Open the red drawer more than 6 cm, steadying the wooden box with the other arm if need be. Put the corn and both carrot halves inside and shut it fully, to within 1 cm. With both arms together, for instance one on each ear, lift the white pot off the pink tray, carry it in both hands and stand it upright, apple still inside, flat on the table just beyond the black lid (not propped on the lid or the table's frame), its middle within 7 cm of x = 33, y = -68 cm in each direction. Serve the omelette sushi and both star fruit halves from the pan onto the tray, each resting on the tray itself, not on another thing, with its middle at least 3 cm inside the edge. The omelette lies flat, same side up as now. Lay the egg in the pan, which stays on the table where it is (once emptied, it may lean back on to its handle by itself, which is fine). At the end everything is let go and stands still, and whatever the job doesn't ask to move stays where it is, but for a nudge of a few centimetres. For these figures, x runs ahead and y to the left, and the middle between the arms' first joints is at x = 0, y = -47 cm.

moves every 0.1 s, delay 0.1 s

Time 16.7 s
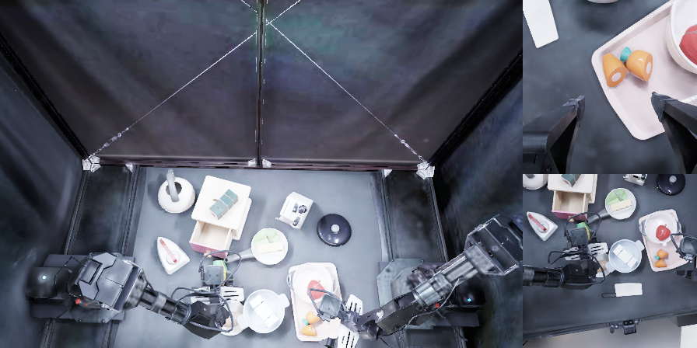C563 R553787276452588499535520592067 L477804321502563578400506498038

L491456498483507501490
L486459499480507501490
L484460499479507501490
L483461500479508501490
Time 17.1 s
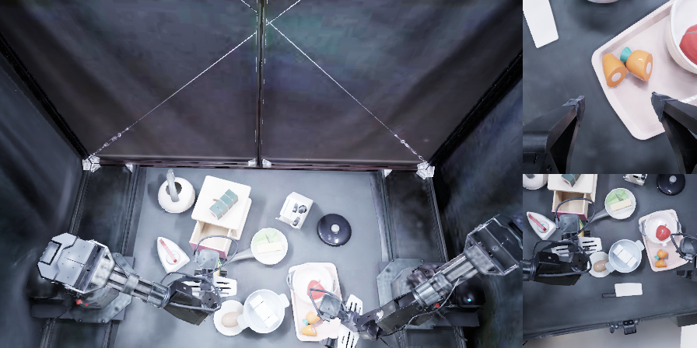C563 R553787276452588499535520592067 L473790320506579561400503507038

L485462506479508501490
L488463510479508502490
L496469520479507502490
L507472526479506500490
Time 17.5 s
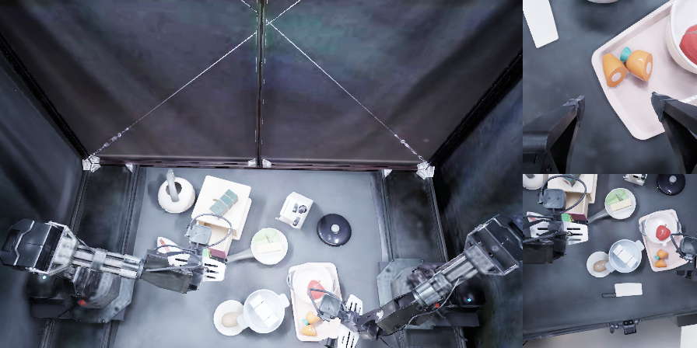C563 R553787276452588499535520592067 L467780324507592539402499518038

L514484532479506500490
L516493533480506500490
L515504527485504499490
L511510519491501499490
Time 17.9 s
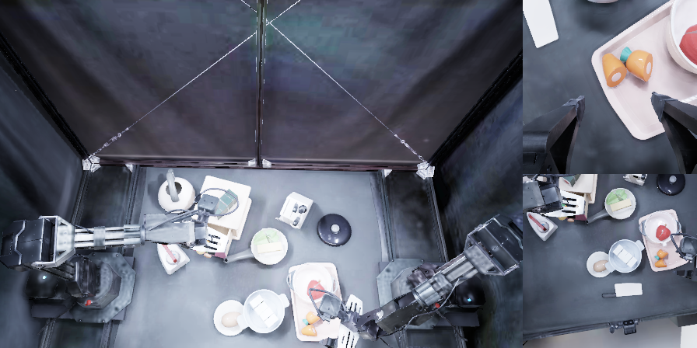C563 R553787276452588499535520592067 L469778334505599516403501526038

L510514512495501498490
L509515509497501498490
L507518509497500499490
L505520509497500500490
